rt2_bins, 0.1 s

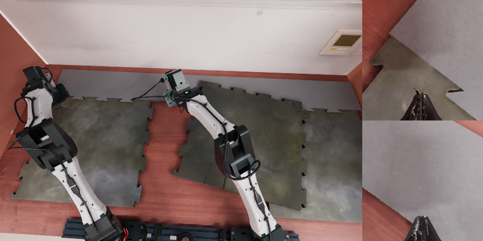R 558 95 70, 56 34 -75, 54 -84 3, 0. L 522 601 62, 45 31 -84, 59 -81 2, 0. Camera 43 17 832, 45 3 -89, 6 -100 -1

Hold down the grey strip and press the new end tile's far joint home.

0 130 127 123 128 128 128 255 129 128 124 128 128 128 255
